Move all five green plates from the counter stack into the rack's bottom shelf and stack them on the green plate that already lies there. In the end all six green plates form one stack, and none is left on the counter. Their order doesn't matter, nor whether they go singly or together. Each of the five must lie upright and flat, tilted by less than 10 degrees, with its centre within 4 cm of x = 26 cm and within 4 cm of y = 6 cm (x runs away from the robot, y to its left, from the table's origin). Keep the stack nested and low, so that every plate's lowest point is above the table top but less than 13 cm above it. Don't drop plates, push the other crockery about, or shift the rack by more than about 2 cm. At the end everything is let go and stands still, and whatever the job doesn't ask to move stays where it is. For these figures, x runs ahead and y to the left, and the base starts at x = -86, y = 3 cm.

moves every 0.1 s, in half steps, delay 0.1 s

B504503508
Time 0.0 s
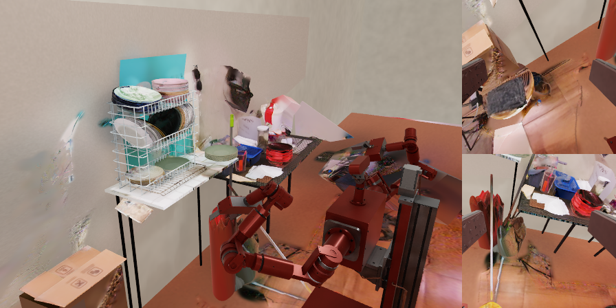C520 R665667708424536555547472584094e757684700 L489684561442566547579531554094e499686506 E500513

L501502504 B508505512
L501502504 B513507516
B515509519
B516510520
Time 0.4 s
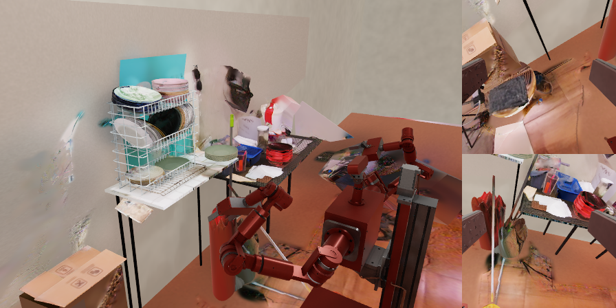C520 R657667709423536552544472585094e750684703 L487684556440566545577531556094e498686502 E500513

B516510520
B516510520
B516509520
B516509520
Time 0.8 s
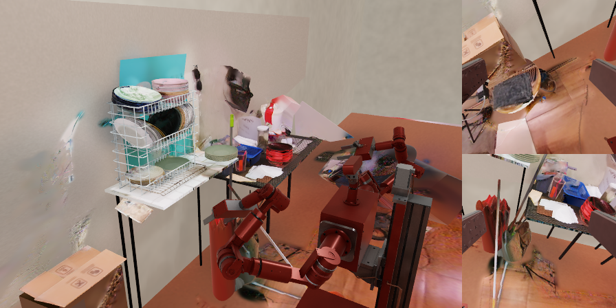C520 R648667710421536550541472586094e741684707 L483684551439566543575531559094e496686498 E500513

B516509519
B516510519
B516510520
B516510520
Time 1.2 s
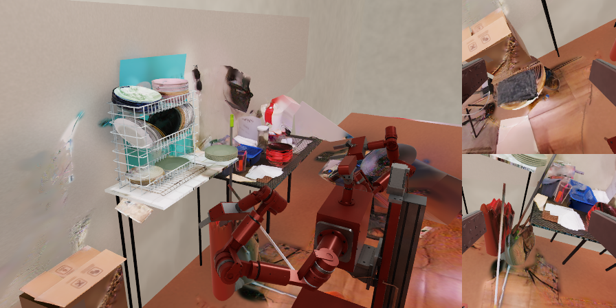C520 R638667710419536547538472588094e731684711 L479684545437566541572531562094e494686492 E500513

B516509520
B516509520
B516509520
B516510520
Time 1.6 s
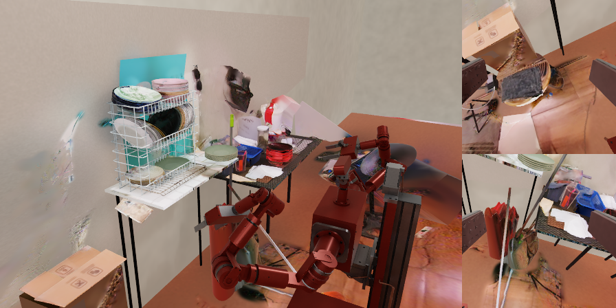C520 R626667710417536543534472590094e719684715 L475684538436566538570531565094e492686486 E500513

B516510519
B516510519
B516509519
B516509520
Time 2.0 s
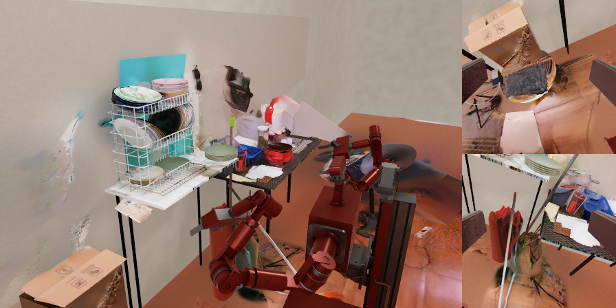C520 R616667709416536540531472591094e709684718 L471684532434566535567531568094e491686480 E500513

B516509520
B516509520
B516510520
B516510520
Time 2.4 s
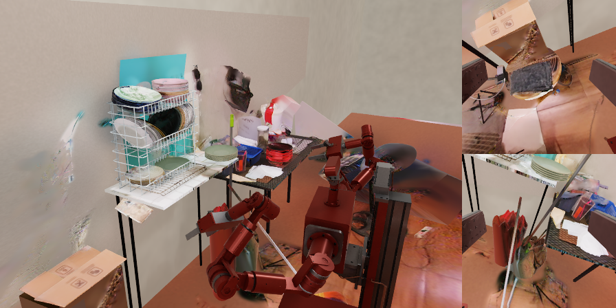C520 R607667709414536537528472592094e699684721 L468684526433566533565531570094e490686476 E500513

B516510520
B516509519
B516509519
B516509519
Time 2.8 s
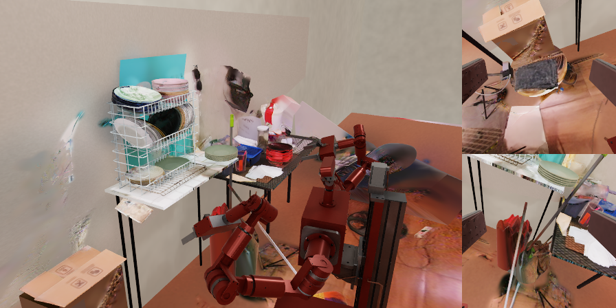C520 R595667707413536533524472593094e687684723 L465684519432566530562531573094e489686469 E500513

B516509520
B516509520
B516509520
B516510520
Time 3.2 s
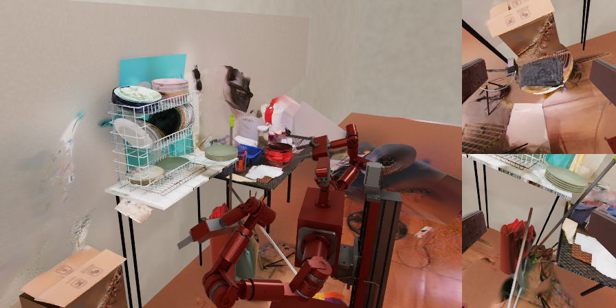C520 R585667705412536530520472594094e676684725 L462684512430566527559531575094e488686464 E500513

B516510520
B516510519
B516509520
B516509519
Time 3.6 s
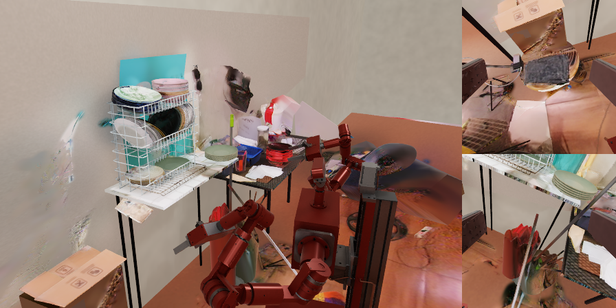C520 R575667703410536526516472595094e665684726 L459684505429566525556531577094e487686458 E500513

B516509520
B516509520
B516509520
B516509520
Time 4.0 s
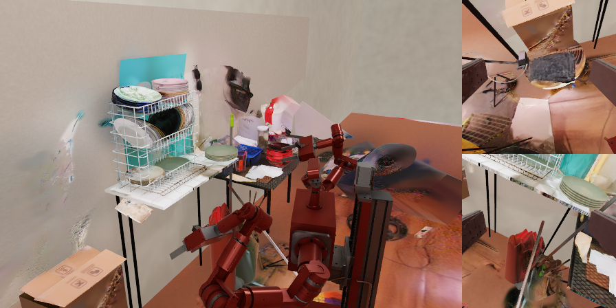C520 R565667701409536523512472595094e654684727 L457684498428566522553531579094e487686452 E500513

B516509520
B516509520
B517510519
B517510519
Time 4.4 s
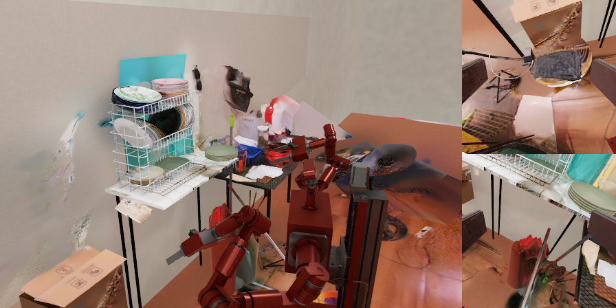C520 R556667698409536519509472595094e645684728 L456684492428566520550531581094e487686447 E500513

B517510520
B516509520
B516509520
B516509520
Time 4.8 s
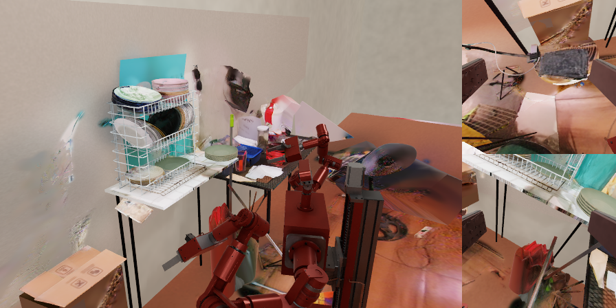C520 R545667694408536515505472596094e632684728 L454684484427566516546531583094e487686440 E500513

B516509520
B516509519
B516509519
B516509519
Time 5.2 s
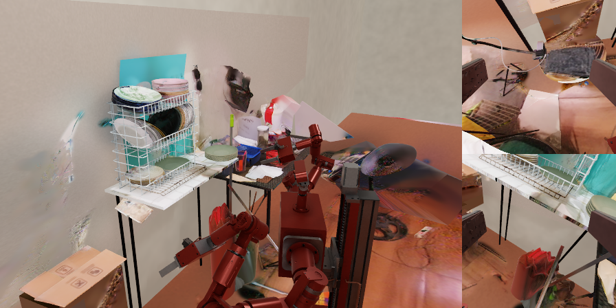C520 R535667691407536512501472596094e621684728 L452684477426566514543531585094e487686435 E500513

B516509520
B516509520
B516509520
B517509520
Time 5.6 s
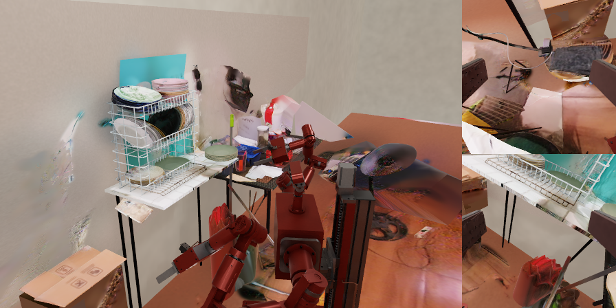C520 R526667687407536508498472596094e610684727 L451684470426566511540531587094e487686429 E500513

B517509520
B517509520
B512507514
B507504508
